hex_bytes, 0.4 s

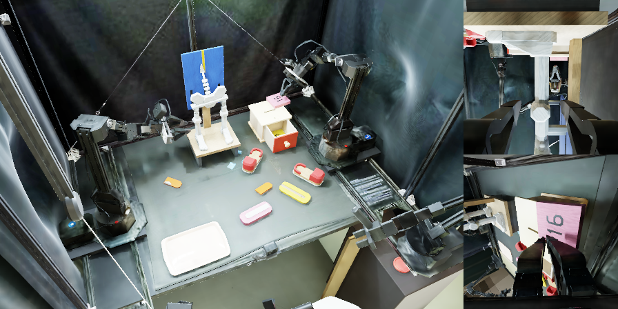R 226 994 1310, -64 73 -25, 67 68 30, 0. L -189 981 1076, 91 21 35, -35 0 94, 44. Camera 1153, 0 73 68, 100 0 0

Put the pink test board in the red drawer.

7A29B46BEB8F8117F4C238008008008008008004B2
